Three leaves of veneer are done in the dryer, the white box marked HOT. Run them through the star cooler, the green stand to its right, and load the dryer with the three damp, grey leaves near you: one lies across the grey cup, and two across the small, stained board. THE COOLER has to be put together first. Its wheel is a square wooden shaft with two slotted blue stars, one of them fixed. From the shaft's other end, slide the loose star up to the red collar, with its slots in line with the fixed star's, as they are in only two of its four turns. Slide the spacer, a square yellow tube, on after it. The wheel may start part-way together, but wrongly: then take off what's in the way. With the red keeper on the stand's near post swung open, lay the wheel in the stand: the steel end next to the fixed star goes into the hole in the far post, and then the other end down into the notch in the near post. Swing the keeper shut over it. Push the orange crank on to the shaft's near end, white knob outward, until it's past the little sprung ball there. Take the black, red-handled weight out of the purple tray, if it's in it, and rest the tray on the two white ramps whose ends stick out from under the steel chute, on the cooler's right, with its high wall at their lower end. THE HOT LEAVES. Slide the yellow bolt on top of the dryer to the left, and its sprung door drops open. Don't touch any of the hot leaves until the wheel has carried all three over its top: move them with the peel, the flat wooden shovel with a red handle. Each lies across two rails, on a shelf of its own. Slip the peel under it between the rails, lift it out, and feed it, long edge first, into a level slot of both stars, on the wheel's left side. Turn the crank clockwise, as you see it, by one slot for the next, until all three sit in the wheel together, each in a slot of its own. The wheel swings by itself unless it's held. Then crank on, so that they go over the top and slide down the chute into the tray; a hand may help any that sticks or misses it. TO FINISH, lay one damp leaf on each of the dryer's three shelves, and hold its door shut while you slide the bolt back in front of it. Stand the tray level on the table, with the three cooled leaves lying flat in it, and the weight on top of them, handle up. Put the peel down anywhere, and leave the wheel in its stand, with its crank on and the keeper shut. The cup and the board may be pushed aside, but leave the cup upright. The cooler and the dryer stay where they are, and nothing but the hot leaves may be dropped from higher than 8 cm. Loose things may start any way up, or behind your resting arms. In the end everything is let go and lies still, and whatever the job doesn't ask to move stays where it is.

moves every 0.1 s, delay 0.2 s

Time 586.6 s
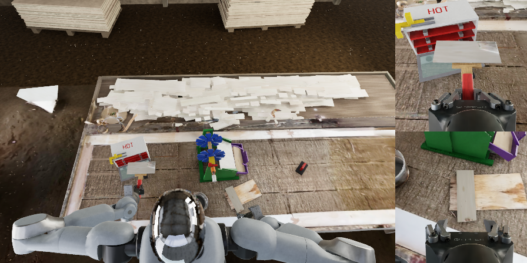C556 R565835331482586547593499537074e624700259 L415819369497576565600499506022e343720284

R502501500 L494501505500489500490e504522505
L496502501499493500490
L496501502500494501490
L494503501500491501490
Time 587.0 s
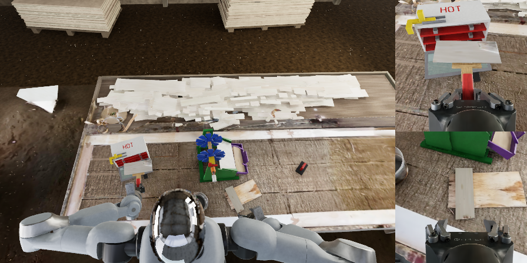C556 R567835331482586547593499537074e623699258 L414819371488576564598499519022e345727286

L495503502500490500490
L495502502500491500490
L496501502500495500490
L498500502
